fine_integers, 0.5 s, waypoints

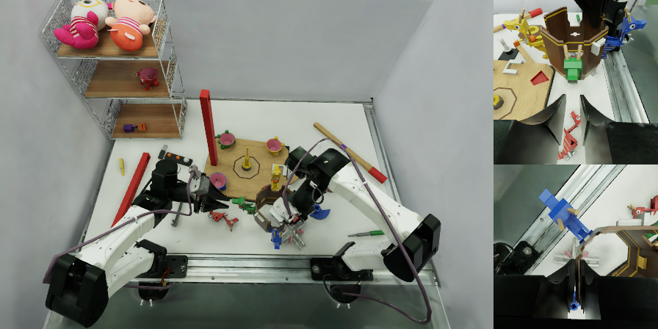R 101 -108 186, -44 47 -76, 74 68 -1, 4. L 160 80 183, -5 -99 -12, -100 4 1, 20. Camera -160 31 953, 51 -2 -86, 1 -100 3
10128,-10813,18582,-9970,-22645,-3568,394,16015,8010,18348,12691,-13152,11099,2046

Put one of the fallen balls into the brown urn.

10067,-9810,18273,-10492,-22454,-3765,0,22655,15767,24554,16033,-11417,14211,1944
